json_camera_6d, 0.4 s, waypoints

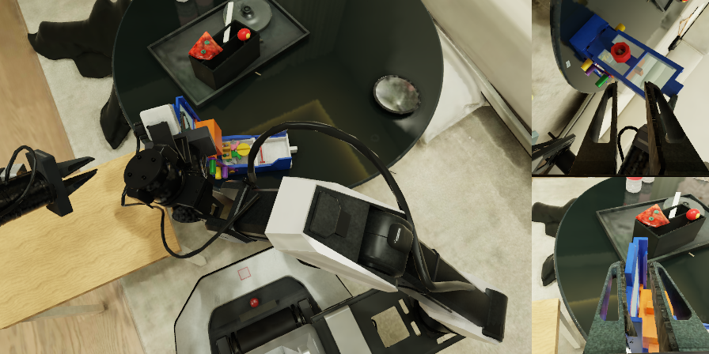R -158 -101 570, -26 -80 55, 96 -29 3, 17. L -313 -18 576, 54 -41 74, 1 -87 -48, 21. Camera 742, 0 -34 -94
{"right": {"position": [-0.158, -0.101, 0.570], "rotation": [-0.128, -0.531, -0.838, 0.958, -0.286, 0.035], "gripper": 0.017}, "left": {"position": [-0.313, -0.018, 0.576], "rotation": [-0.844, -0.263, 0.467, 0.005, -0.875, -0.484], "gripper": 0.021}}

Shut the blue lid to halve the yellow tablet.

{"right": {"position": [-0.079, -0.113, 0.570], "rotation": [0.261, -0.511, -0.819, 0.953, 0.002, 0.303], "gripper": 0.017}, "left": {"position": [-0.313, -0.018, 0.576], "rotation": [-0.845, -0.263, 0.466, 0.005, -0.875, -0.484], "gripper": 0.020}}
